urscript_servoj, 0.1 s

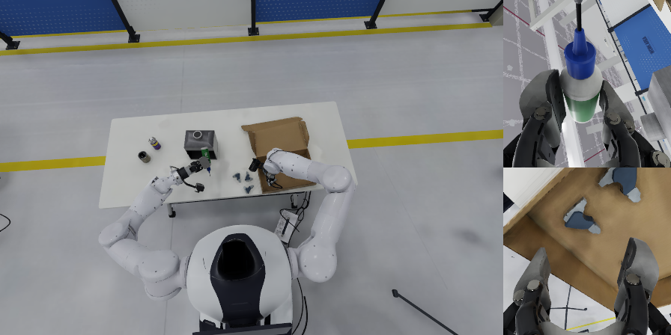R joints 13 -59 -36 -86 1 -5 57, 448 -184 90, 5 1 -100, 86 -51 4, 73. L joints 37 -37 -16 -77 146 42 18, 508 145 230, 45 -89 0, 48 24 -85, 36. Camera 2 -45 1335, 38 -3 -93, -8 -100 -1
servoj([0.2221, -1.0256, -0.6256, -1.4977, 0.0240, -0.0795, 0.9890]) # right
rq_move(98) # right
servoj([0.6480, -0.6465, -0.2758, -1.3484, 2.5403, 0.7257, 0.3100]) # left
rq_move(179) # left

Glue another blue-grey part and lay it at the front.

servoj([0.1847, -0.9978, -0.6111, -1.4902, 0.0840, 0.0299, 0.9725]) # right
rq_move(97) # right
rq_move(207) # left
